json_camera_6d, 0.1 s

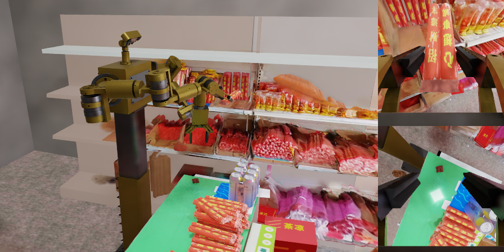R 52 88 1823, -2 82 58, 100 -3 8, 76. L 270 -186 2342, 55 24 80, 78 21 -59, 54. Camera 984, 0 -94 -34
{"right": {"position": [0.052, 0.088, 1.823], "rotation": [-0.081, -0.578, 0.812, 0.996, -0.028, 0.080], "gripper": 0.076}, "left": {"position": [0.270, -0.186, 2.342], "rotation": [0.307, -0.949, 0.071, 0.777, 0.207, -0.594], "gripper": 0.054}}

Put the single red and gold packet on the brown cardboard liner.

{"right": {"position": [0.051, 0.091, 1.824], "rotation": [-0.084, -0.576, 0.813, 0.996, -0.024, 0.085], "gripper": 0.076}, "left": {"position": [0.270, -0.186, 2.342], "rotation": [0.308, -0.949, 0.070, 0.776, 0.208, -0.595], "gripper": 0.042}}
